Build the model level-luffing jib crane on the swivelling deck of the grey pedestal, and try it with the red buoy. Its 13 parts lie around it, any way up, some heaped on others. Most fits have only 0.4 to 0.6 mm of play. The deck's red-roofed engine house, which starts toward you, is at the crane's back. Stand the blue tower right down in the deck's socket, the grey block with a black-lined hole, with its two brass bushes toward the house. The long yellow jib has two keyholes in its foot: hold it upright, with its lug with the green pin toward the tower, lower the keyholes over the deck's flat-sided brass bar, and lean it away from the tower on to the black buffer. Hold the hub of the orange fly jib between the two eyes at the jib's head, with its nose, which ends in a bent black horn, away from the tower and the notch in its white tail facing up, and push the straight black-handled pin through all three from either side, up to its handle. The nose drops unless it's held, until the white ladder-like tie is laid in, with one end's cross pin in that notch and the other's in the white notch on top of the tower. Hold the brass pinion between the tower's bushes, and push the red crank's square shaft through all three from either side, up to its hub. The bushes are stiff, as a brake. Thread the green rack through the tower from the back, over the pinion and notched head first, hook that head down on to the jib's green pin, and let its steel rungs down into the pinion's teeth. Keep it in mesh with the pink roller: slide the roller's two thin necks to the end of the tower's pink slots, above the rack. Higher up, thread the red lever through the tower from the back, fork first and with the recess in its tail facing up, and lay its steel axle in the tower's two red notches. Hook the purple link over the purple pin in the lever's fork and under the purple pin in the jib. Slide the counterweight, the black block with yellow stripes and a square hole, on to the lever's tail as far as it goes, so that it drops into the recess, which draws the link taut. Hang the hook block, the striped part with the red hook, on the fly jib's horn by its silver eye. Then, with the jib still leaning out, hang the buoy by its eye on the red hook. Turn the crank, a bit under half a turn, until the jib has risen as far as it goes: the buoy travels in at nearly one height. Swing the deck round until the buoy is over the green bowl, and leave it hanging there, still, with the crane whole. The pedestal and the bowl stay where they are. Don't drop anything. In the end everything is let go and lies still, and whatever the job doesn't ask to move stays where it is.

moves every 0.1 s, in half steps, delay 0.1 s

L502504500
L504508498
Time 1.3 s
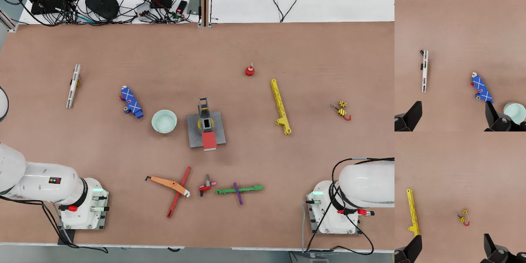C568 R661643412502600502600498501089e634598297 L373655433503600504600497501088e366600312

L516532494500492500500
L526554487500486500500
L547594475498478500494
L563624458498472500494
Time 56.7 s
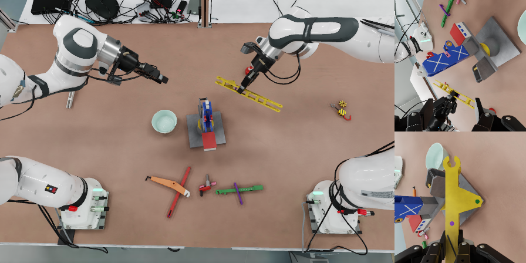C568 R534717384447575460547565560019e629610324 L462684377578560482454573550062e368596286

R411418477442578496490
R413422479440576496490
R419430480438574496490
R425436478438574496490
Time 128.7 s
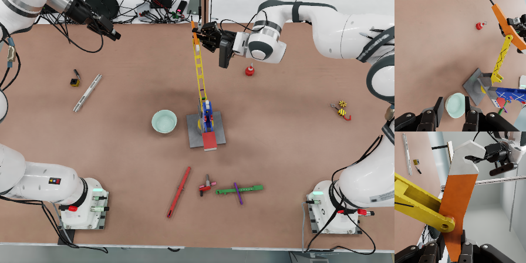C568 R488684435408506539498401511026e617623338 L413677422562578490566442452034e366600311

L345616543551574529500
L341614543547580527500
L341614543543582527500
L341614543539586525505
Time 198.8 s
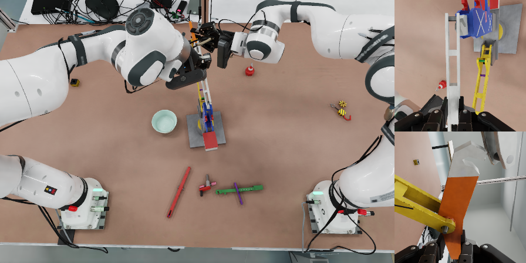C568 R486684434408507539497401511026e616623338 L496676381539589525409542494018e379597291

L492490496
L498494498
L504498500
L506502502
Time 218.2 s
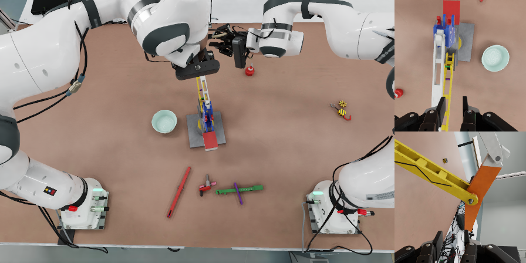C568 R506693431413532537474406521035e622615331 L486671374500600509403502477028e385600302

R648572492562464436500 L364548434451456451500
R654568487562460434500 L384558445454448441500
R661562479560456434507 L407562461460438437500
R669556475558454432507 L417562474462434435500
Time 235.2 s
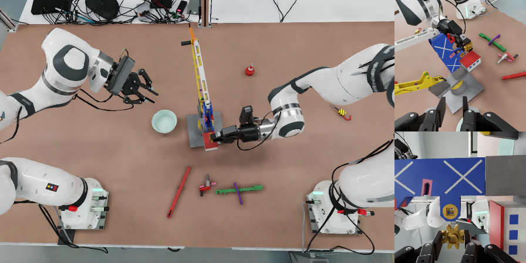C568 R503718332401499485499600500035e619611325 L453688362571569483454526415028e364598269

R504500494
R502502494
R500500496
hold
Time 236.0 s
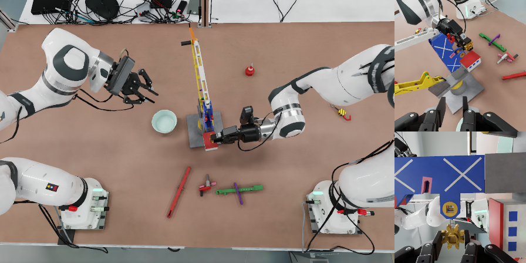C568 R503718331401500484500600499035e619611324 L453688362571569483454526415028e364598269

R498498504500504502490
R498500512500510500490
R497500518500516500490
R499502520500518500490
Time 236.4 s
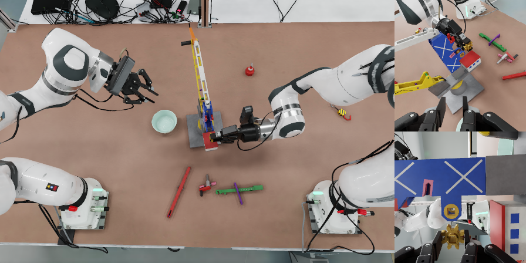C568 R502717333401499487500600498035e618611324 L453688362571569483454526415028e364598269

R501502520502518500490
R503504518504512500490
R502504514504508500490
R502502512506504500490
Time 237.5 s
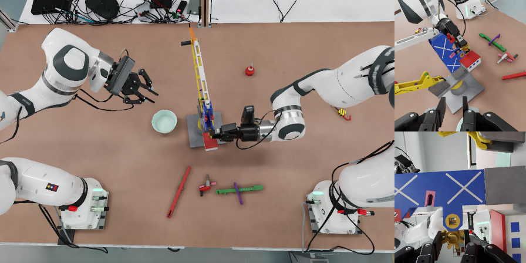C568 R502717336400500495500600497035e618610323 L453688362571569483454526415028e364598269

R492506510
R492506508
R492506508504496500490
R492506508502494500490
R492506508502492500490
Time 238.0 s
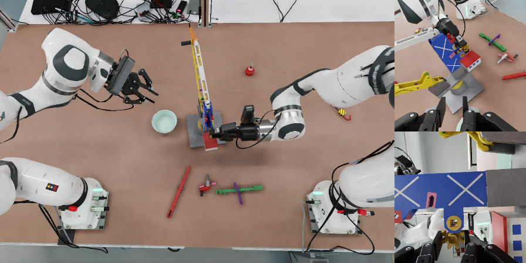C568 R501717337400499495499600497035e618610323 L453688362571569483454526415028e364598269

R496510504502488500490
R498512504502486498490
R498514504500484498490
R498514506498484498490
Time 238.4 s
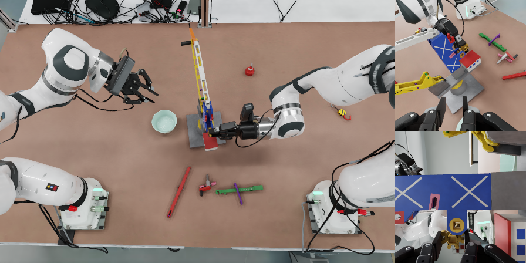C568 R501716337400499492499600499035e618610323 L453688362571569483454526415028e364598269

R498516506498484498490
R498518506498486498490
R498520506498486498490
R498520506498488498490
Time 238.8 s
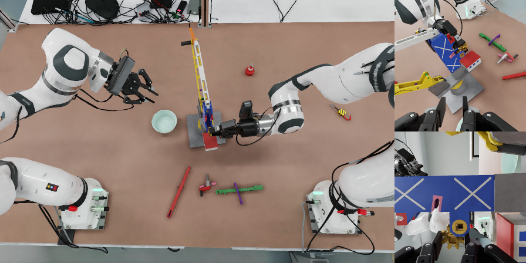C568 R502715337401499487499600499035e619610323 L453688362571569483454526415028e364598269

R498522508498490498490
R498522508498492498490
R498522508496494498490
R498522508496494498490
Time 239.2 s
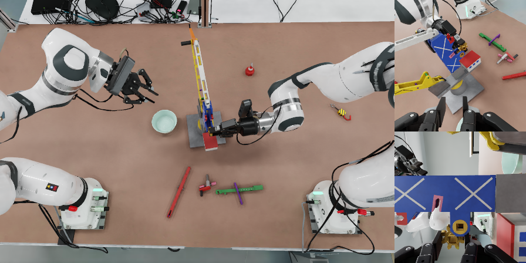C568 R502715337401499484499600500035e619610323 L453688362571569483454526415028e364598269

R496522508496494498490
R496522508
R496520508
R494520508
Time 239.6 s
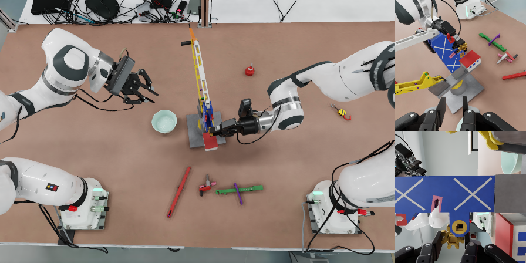C568 R502715337402500482500600500035e619611324 L453688362571569483454526415028e364598269

R496520510
R496516510
R498508500
R500502494
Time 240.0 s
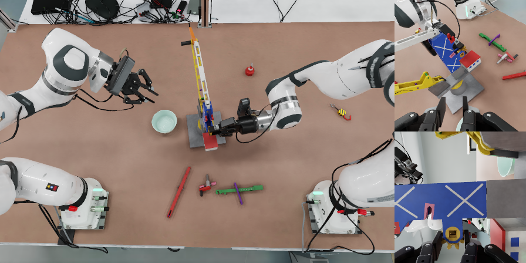C568 R501718340402500482500600497035e619613327 L453688362571569483454526415028e364598269

R502498490
R502496490
R502494492
R502494494
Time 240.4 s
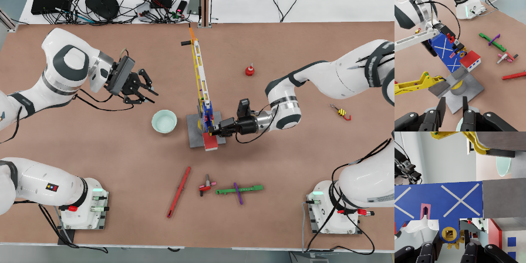C568 R501718339402500482500600497035e619614328 L453688362571569483454526415028e364598269

R502494494
R502494496
R502494496
R502494496
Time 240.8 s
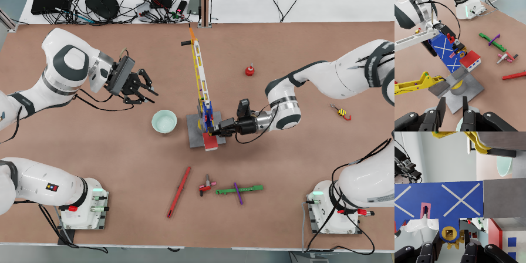C568 R501718339402500482500600498035e619614328 L453688362571569483454526415028e364598269

R502494496
R502494496
R502494496
R502494496
R504496498
R504496498
R504496498
hold
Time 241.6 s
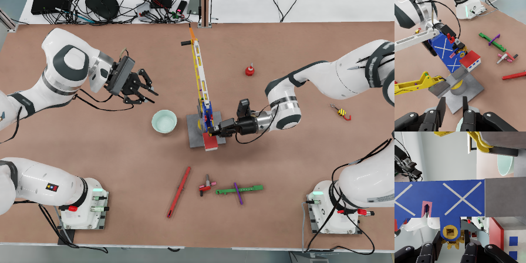C568 R501718338402500482500600498035e619613328 L453688362571569483454526415028e364598269

hold
hold
R500500504
R500500506
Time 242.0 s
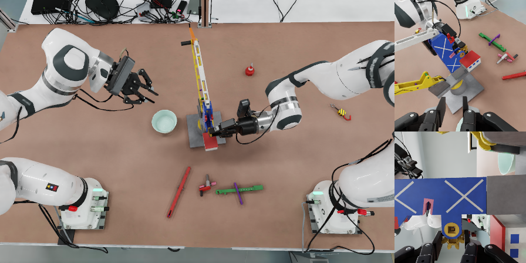C568 R502718338402500481500600499035e619613327 L453688362571569483454526415028e364598269

R500500506
R500500508
R498500512
R497500518
R497500522
R495498526
R495498526
R495500526
R495502522
R497504518
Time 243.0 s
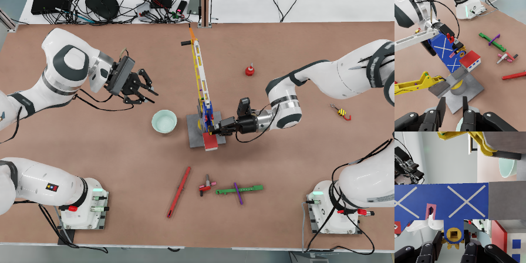C568 R501717340402499482500600499035e619613327 L453688362571569483454526415028e364598269

R496506516
R496506514
R496506514
R496506514
R496506512
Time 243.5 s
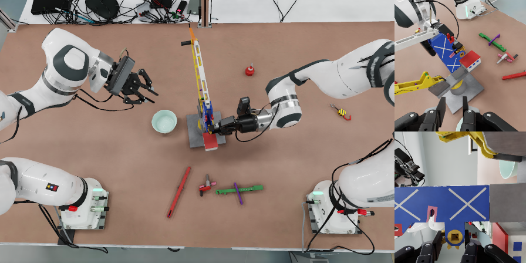C568 R501717341402499482500600498035e619613327 L453688362571569483454526415028e364598269

R496506512
R496506512
R496506512
R496506510
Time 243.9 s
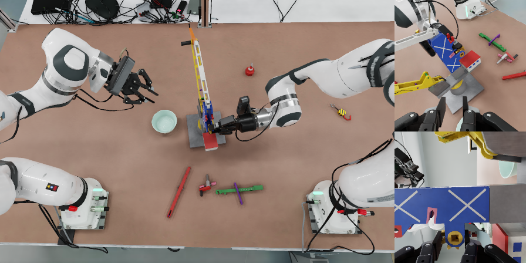C568 R501717341402500481500600498035e619613327 L453688362571569483454526415028e364598269

R498506506
R498506504
R498506502
R498506498
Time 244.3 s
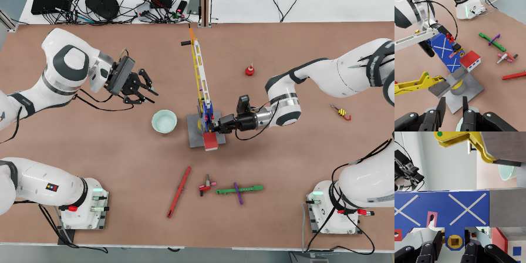C568 R501717342402500482500600498035e619613327 L453688362571569483454526415028e364598269

R500506494
R500504492
R500504492
R500502492
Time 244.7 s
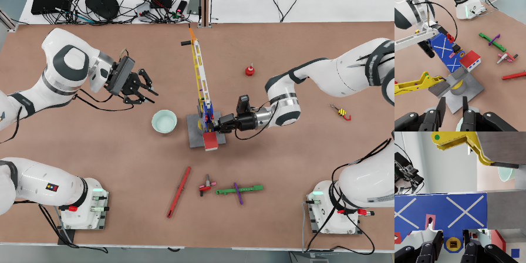C568 R501717343402499482500600497035e620614328 L453688362571569483454526415028e364598269

R500500492
R500500494
R500500494
R500500494
R500500494
R500500494
R500498496
R500498496
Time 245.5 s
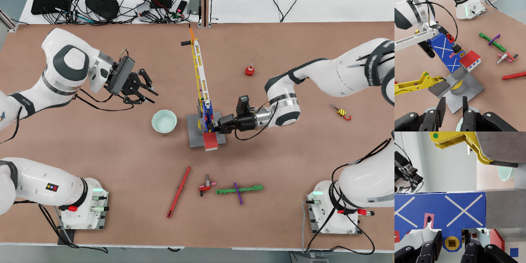C568 R501718343402500482500600498035e619614329 L453688362571569483454526415028e364598269

R500498496
hold
hold
hold
hold
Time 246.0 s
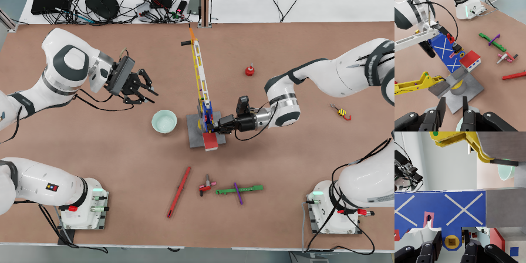C568 R501718342402500482500600498035e619614329 L453688362571569483454526415028e364598269

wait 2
L500504496
L502506494498502502500
L505522472494506512500
L511538452493508522500
L513568414489516542500
L515590386488520558500
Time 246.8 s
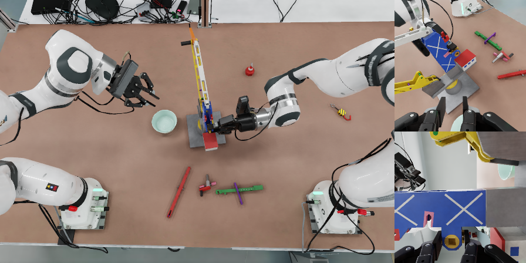C568 R501718342402500482500600498035e619614329 L453692358566573480451521415028e365598268

L514604366496524572500
L512608356504526578500
L512602362520528577505
L512594374534528571505
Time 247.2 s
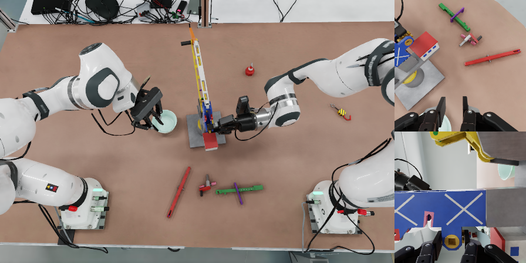C568 R501718342402500482500600498035e619614329 L454707338532591472438498421028e369599265

L525580389550530559507
L533568399559534546500
L553554402569538526505
L569544402572542512500
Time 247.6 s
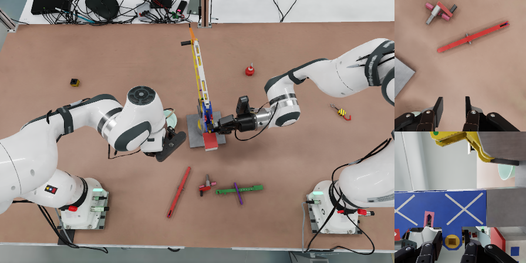C568 R501717342402499482500600498035e619614329 L457720319497600493429493430035e371601259

L587538397568546494500e486528436
L599536391563550482500e490532432
L607542387551554472500
L609550383539556469500
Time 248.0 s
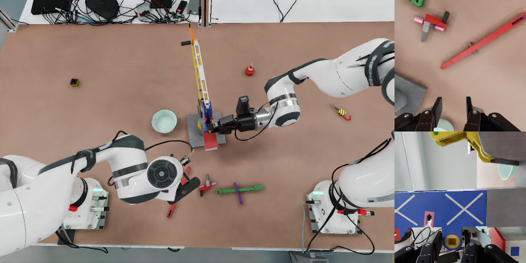C568 R501717342402499482500600498035e619614329 L469729303500596528416515448038e372605250

L597556395525554473500
L587560405515550478500
L574558424507542482500
L564554432502536484500
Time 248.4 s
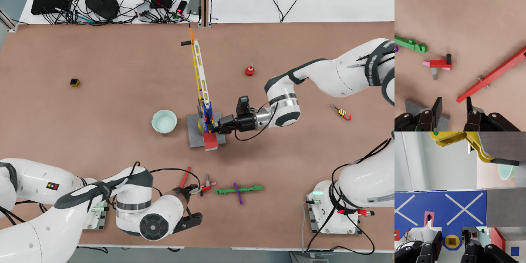C568 R501717342402499482500600498035e619614329 L480740287520590538408531475038e376610242

L555546450500526488500
L551540464498520490500
L547522475498516492500e546510507
L547506479498512492500
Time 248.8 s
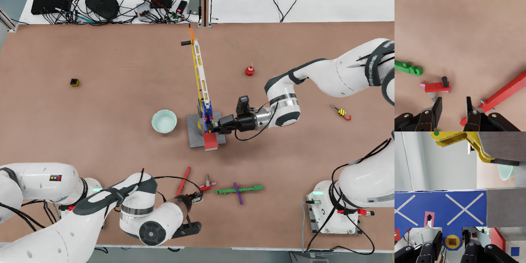C568 R501717342402500482500600498035e619614329 L483751283526589537407533484038e385613240

L547488475498510492500
L547480469498510490500
L547476465498510490500
L545476463496510490500
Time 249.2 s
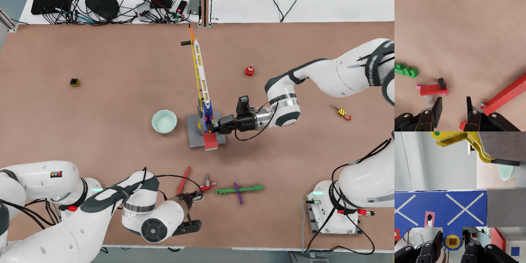C568 R501717342402500482500600498035e619614328 L483753285525589537407533485038e389614241

L545476465498508490500
L545476467498508490500
L537478471498506492500
L523486479498504494500
